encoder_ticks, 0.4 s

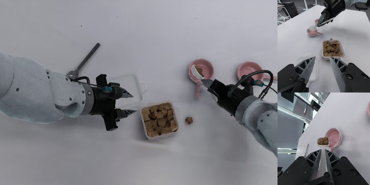R joints -41 -23 2 -87 129 13 10, 474 -215 77, 59 58 -56, -10 -64 -77, 9. L joints 156 86 -101 -105 -112 -31 -5, 382 -17 102, 23 -67 -71, -94 -33 1, 39. Camera 127 -64 978, 32 3 -95, 10 -99 0
1576,1787,2073,1054,3516,2197,2159,9,3826,3029,903,848,770,1691,1989,39

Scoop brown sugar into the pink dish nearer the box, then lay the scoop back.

1548,1761,2109,1123,3828,2306,2130,0,3826,3029,903,848,770,1691,1989,40
